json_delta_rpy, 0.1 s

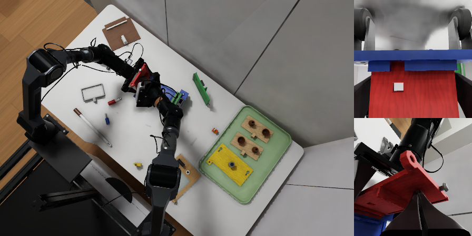R 410 109 179, 25 92 -32, 55 13 82, 0. L 417 117 88, 18 -83 -53, 98 21 0, 99. Camera 204 -239 1191, 16 14 -98, 64 -77 0

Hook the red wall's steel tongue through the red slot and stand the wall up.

{"right": {"position": {"x": -0.3, "y": -0.1, "z": 0.1}, "rotation": {"roll": -0.1, "pitch": -0.2, "yaw": 0.0}}, "left": {"position": {"x": 0.2, "y": 0.2, "z": -0.4}, "grip": 1.00}}
